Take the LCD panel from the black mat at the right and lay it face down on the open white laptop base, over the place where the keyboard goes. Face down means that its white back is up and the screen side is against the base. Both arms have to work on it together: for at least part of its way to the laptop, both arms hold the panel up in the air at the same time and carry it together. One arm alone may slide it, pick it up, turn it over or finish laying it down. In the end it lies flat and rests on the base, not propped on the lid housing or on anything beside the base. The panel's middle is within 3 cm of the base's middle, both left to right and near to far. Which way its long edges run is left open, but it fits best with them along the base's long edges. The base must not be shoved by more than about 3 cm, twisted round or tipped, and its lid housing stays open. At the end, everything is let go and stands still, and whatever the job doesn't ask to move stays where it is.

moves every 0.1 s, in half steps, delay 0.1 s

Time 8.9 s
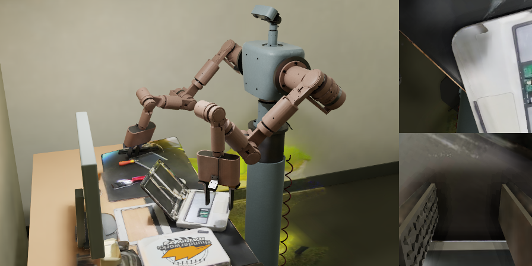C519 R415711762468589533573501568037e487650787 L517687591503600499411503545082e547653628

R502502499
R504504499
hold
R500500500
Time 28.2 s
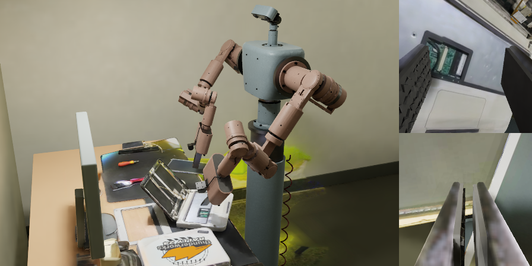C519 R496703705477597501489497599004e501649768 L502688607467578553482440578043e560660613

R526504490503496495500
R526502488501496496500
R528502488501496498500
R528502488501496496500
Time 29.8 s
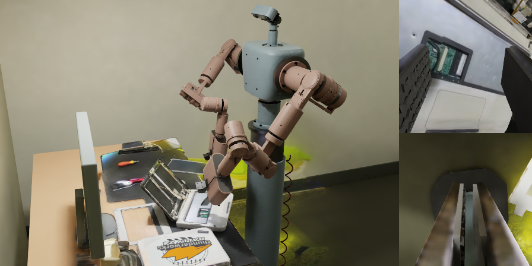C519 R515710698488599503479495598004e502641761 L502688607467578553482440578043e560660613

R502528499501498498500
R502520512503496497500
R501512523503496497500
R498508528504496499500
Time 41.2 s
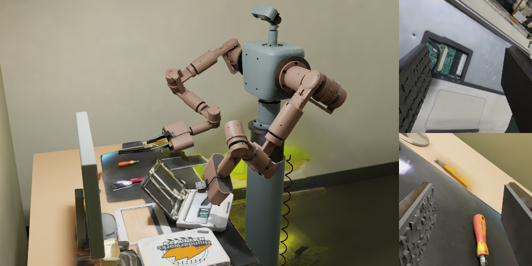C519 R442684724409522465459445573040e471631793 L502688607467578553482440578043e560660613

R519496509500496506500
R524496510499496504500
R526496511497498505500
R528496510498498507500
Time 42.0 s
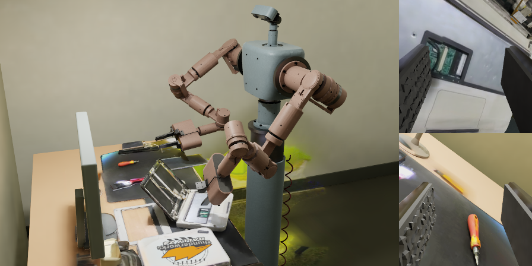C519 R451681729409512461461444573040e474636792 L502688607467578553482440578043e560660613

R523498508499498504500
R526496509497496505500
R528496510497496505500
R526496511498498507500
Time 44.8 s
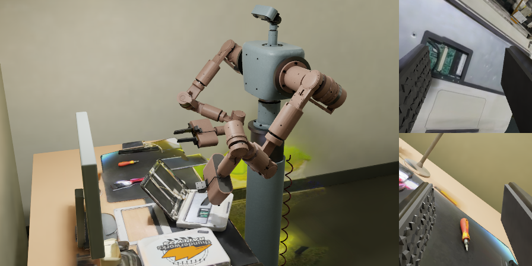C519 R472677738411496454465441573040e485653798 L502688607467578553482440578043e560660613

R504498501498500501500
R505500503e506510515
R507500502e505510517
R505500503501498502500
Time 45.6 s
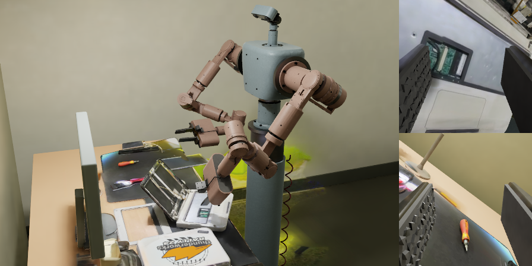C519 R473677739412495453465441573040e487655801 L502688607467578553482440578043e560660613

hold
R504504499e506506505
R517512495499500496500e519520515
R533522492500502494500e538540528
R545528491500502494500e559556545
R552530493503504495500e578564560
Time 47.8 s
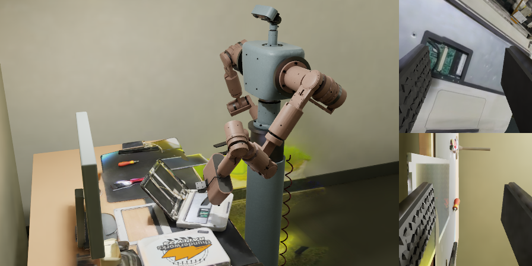C519 R518701751417500444500400500040e567668856 L502688607467578553482440578043e560661613

hold
hold
R496510501 L504498513509498503500
R494522502 L509496524516498506500
R494528502 L510498528518496505500
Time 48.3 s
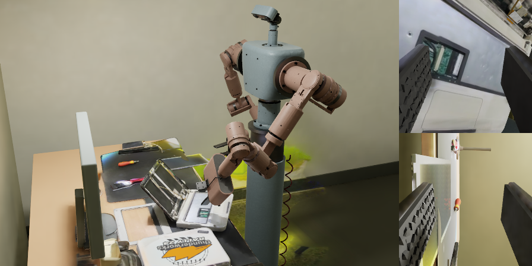C519 R518702751417500444500400500040e567668855 L503687608465576555482437575043e561661614

R494528502 L510498528519496507500
R496516501 L508498519512498505500
R494516500 L508498519511498503500
R491522498 L507496525516496506500e523516508
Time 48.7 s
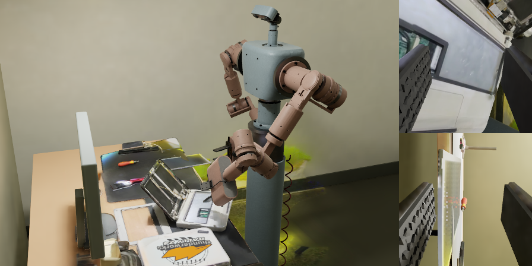C519 R518707751417500444500400500040e566669854 L505687612461569562483429568043e562663617

R489524497 L510496528519496507500e528520510
R489524497 L512498528516496506500
R493516498 L508500519511498503500
R488506493 L506500521512498505500
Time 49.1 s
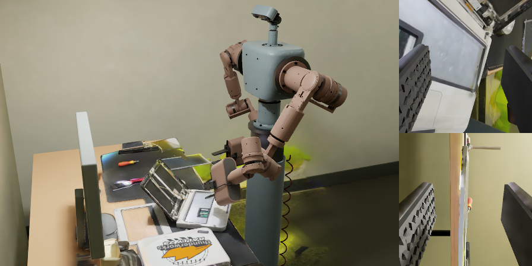C519 R516712751417500444500400500040e565671851 L506686618457559568484420559043e566666620

R480502487 L507496525516496506500
R475502485 L510496528519496507500e529520514
R476502484 L510496528519496507500e535522513
R485502490 L510502520511498503500
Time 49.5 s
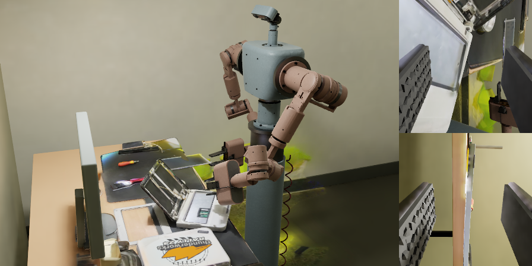C519 R512713749417500444500400500040e563672849 L508685623453548574487413548043e569668623

R485500490 L509500516511498503500
R479500485 L509496524516496506500
R474498483 L510496528519496507500
R475498485 L510496528518496505500e533518519
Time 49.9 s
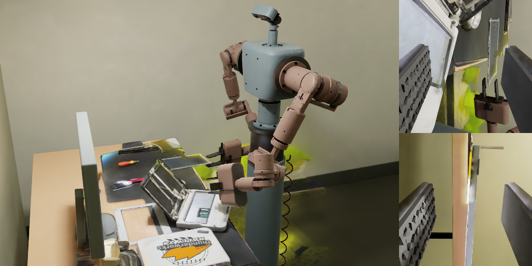C519 R508713746417500444500400500040e562672848 L510685627450539577489409539043e573671626

R485498490 L506498519511498503500e532516509
R485500490502500499484 L510502518509498503500
R482500489502500499484 L508498519512498505500
R481498487500500500493 L508498521514496504500
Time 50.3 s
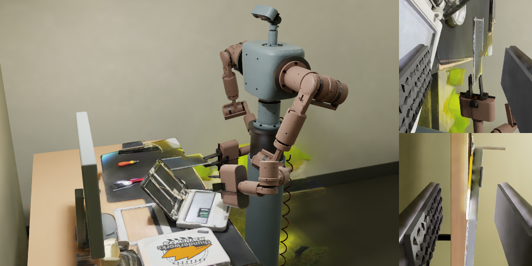C519 R505713744417501444499400499029e560673847 L512684631447530579491405530043e577673630

R484500488 L508498519514496504500
R485500490 L507498517511498503500e524510512
R487498491 L505498515509498503500e526510509
R490498495 L506500513507500502500
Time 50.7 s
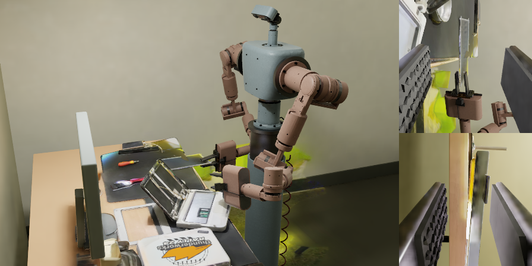C519 R502713742417501444499400499026e558674846 L513683635444521580494403521043e580675633

R490500495 L505500511507500502500
R489500493 L505498511507498502500
R491500492 L505500511507498502500
R492500494 L503500510507498502500
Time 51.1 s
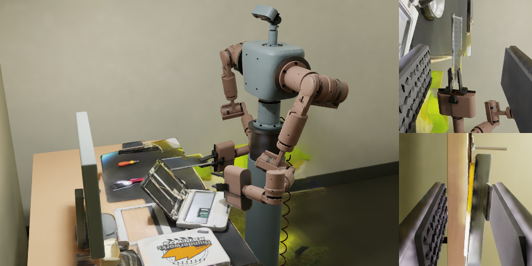C519 R500713741417501444499400499025e558674845 L514683637444517581495402517043e583675635

R493498496 L502498508505498503500
R493498496 L502498508505500503500e520506503
R493500496 L502500508e521506500
R494500495 L504502507504500501500
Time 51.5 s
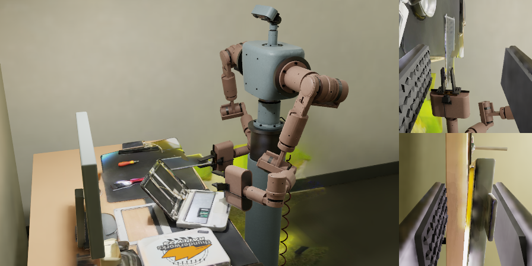C519 R498713740417501444499400499025e557675845 L514683639443512581497401513043e585676637

R494500495 L504500505
R495500497 L502500506504498501500
R495500497 L502500506
R497500497 L502498506
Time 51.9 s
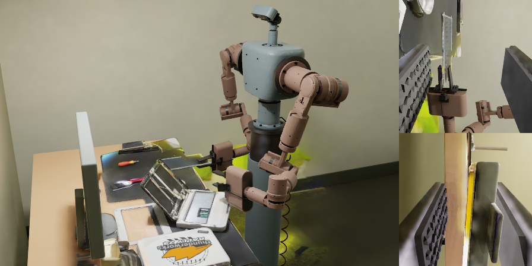C519 R497713739417501444500400500025e557675844 L515683640442510581497401510043e587677638

R495498497 L501498504502500501500e516504499
R495500497 L501500504505500503500e520506498
R494500495 L504502505
R494500495 L504500505502498501500
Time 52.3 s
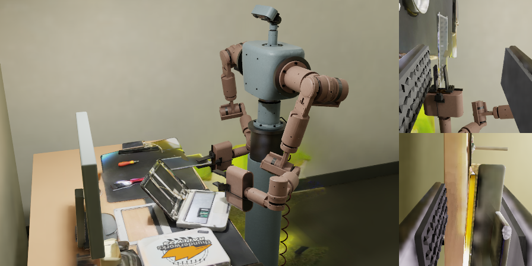C519 R497713739417501444500400499025e556675844 L515683641442507581498400508043e589677638

R495500497 L504500505504498501500
R497500497 L502500506
R497498497 L501500504
R498498499500500500474 Le514504498
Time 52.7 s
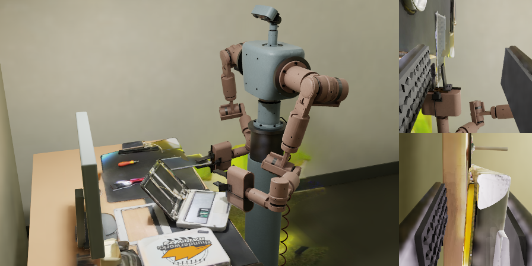C519 R496713738417501444500400500025e556675843 L515683642441506581498400506043e590677639

R498500499500500500474 Le513504496
R500500500500500500495
R500502500
hold
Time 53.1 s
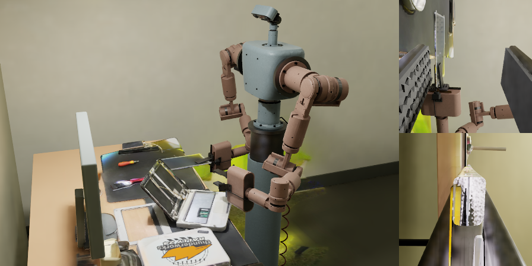C519 R495712737417500444500400500002e556675843 L515683642441505581499400506043e591678639

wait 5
R500492500
R500484500
R497468490498494501498
R496452478498490501498
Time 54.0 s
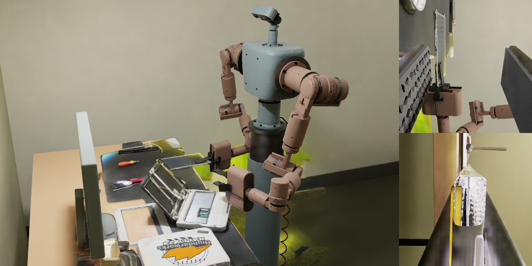C519 R495710737418501443499400500002e555675844 L516683642441505581499400506043e591678639

R490440459501482502498
R485434444500474500498
R481428435498470501498
R479426431498468501498
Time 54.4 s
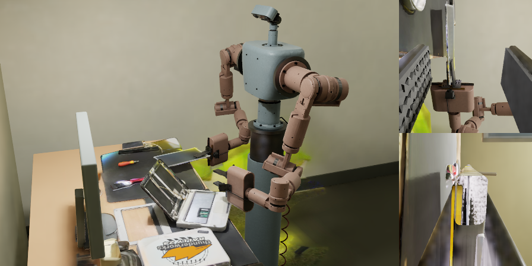C519 R494699727427502431499400499002e547673850 L516683642441505581498400506043e591678639

R480434433499470502498
R482442441498472501498e408490500
R484454453498478501498e400486494
R485462465499484502498
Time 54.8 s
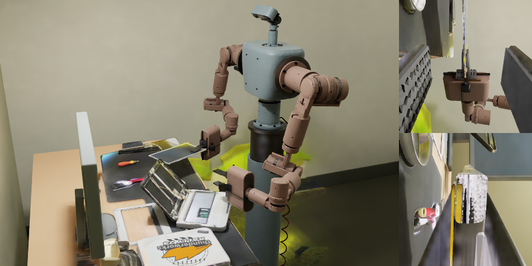C519 R491687714443501418498400500002e532672851 L516683642441505581499400506043e591678639

R492480481510492518498
R498490494519496536498
R498496499531500554498
R500500500540500565498
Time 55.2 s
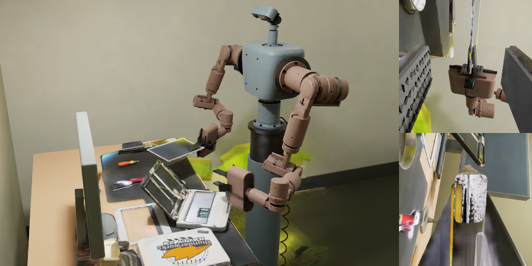C519 R490684711448500414518402489002e518669849 L516683642441505581499400506043e591678639

R500496500545500574498e466490489
R498496501550500583498e461488487
R498496499550500585498
R499496498551500587498
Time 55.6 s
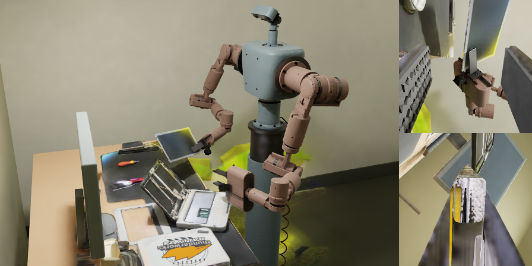C519 R490684711448501414568440458002e513668848 L516683642441505581499400506043e591678639

R499496498551500587498
R499496498553500586498e464488486
R500496500553500588498e459486483
R499496498551498587498
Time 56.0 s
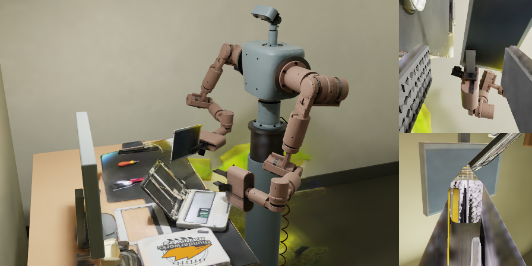C519 R490684711448501415585516449002e508666845 L516683642441505581499400506043e591678639

R498496499550498585498
R498496499550500583498
R499496498547500580498
R500496500543500573498e471488479
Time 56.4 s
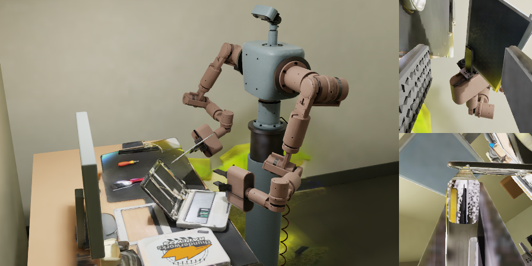C519 R490684711449501414551580470002e503664843 L516683642441505581499400506043e591678639

R500496500537500562498e465486475
R499494496531500554498
R499494496522500539498
R500496500517500528498e396444389
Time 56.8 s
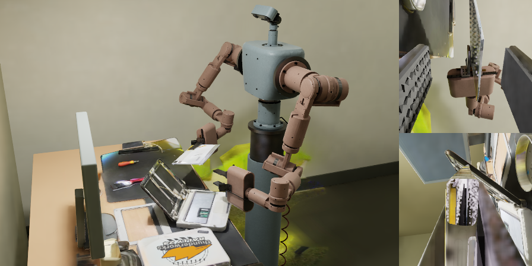C519 R490685711448501414510599496002e497662838 L516683642441505581499400506043e591678639

R499494496509500516498
R499484490500496508498
R501492496
hold
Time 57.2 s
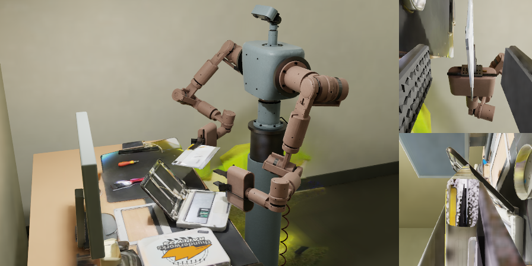C519 R490684711449501414500600501002e485655825 L516683642441505581499400506043e591678639

hold
hold
R500498494498498501498 L497500511502500501500
R502498487498494501498 L492500523504500501500
R501498483500492500498e471474467 L492500529504498501500
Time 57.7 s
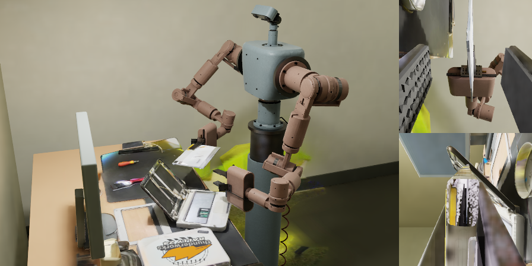C519 R490684710449501414501600501002e485655824 L515683643441505581499400505043e591678640

R502498485500492500498e467468458 L493502527505498503500
R503494482499492502498 L493502527e517502516
R503496482499492502498 L492502528504500501500e521504515
R501498483500492500498e478474467 L494502529
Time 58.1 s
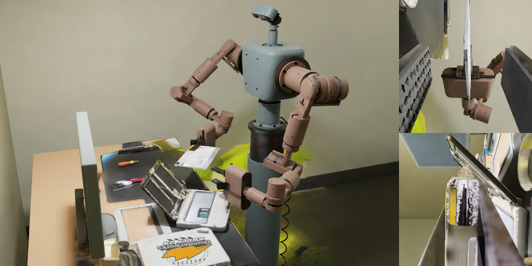C519 R490684707454501411501600500002e480650819 L513683648440502580500400502043e592678645

R502498485500492500498e474470462 L493502527504500501500
R504496484501492502498 L492500523502500501491
R502496487500492500498 L494500523502500499491e521504508
R501498489500494500498 L496500520500500500495e526506505
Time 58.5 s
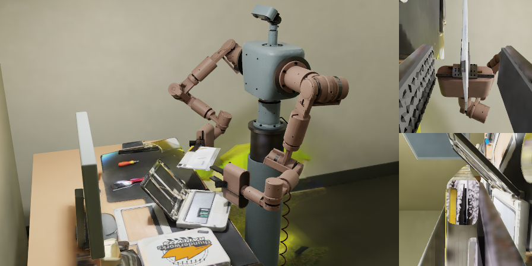C519 R491684704460501409501600500002e476646814 L512683654440499580500400500037e594678648

R499500490501496502498e488480466 L499502519
R500500492498496501498e486478460 L496500516
R503496489498494501498 L496500514
R502498493 L497500511e527506492
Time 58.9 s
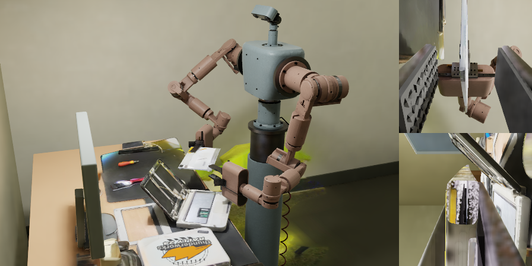C519 R491684702463501407501600500002e474643809 L511683657440500580500400500034e597678649

R500498494 L497500511e534508488
R502498493500498500498e493486475 L501502510
R502498493e491482471 L498502509
R502498493501496502498 L498500509
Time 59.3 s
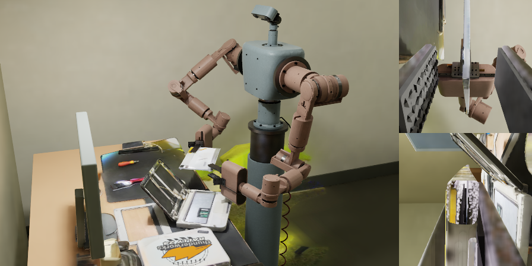C519 R491684701464501407501600500002e473641806 L510683659440500580500400500034e601679649

R501498496 L498500509e529506485
R499498496 L498500507e534506480
R501500496500498500498e496488480 L502504506
R501500496e495486476 L500500506
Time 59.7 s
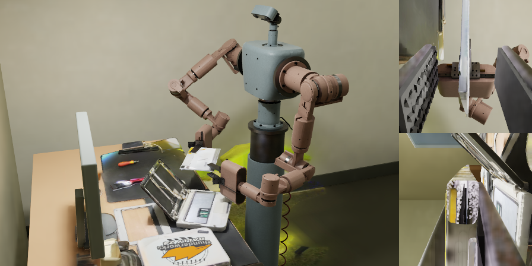C519 R492684700466501406501600501002e473639804 L510683661440500580500400500034e605680647

R501498496 L500500506
R501498498500498500498 L499500504e528504481
R501498498 L497500505e532506476
R501498496498498501498 L501504504
